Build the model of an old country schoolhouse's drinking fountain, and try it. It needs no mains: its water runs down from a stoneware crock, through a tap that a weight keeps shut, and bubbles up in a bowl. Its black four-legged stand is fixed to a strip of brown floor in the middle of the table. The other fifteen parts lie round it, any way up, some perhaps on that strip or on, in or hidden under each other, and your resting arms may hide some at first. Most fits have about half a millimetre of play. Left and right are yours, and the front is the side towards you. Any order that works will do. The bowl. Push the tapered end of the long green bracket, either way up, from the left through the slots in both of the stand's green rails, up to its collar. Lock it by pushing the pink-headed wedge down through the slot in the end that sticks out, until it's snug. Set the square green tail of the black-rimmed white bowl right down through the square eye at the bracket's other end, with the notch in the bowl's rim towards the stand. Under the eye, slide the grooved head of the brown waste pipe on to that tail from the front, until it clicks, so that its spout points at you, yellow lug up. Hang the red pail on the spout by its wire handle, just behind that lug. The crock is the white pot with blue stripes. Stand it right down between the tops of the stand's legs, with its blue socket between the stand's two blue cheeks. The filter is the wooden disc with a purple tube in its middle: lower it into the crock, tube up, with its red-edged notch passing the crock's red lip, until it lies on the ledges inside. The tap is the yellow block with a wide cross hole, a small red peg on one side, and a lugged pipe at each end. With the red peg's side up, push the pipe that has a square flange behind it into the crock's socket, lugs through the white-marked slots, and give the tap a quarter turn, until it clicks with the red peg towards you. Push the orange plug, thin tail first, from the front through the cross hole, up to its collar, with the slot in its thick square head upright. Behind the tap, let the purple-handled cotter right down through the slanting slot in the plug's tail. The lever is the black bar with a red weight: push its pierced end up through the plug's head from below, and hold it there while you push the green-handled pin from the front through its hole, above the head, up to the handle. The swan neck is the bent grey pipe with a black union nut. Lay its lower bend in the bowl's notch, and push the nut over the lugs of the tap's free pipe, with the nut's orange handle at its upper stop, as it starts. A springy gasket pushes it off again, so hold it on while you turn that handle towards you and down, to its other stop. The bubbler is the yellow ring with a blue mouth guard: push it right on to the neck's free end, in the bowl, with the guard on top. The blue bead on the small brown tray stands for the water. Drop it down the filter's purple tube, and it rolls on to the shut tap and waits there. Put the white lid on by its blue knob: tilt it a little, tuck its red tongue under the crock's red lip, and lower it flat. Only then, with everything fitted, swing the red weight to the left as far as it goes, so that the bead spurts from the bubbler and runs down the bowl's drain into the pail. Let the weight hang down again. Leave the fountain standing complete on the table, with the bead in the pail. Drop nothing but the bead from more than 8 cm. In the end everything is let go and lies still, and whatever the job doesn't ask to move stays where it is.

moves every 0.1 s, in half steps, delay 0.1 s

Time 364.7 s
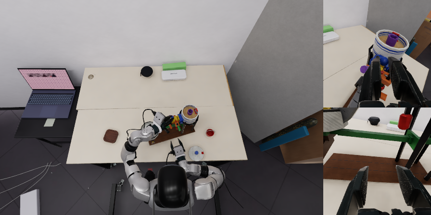C564 R522754313470519594593486533044e580739260 L517706335574523563567479428013e455718287

R553468468508480500500 L549492516506498506490
R543460464513476502500 L548490517506498506490e548488520
R534456461516474504500 L546492516507500507490e548488517
R532454461518474507500e533408468 L544494516506500509490
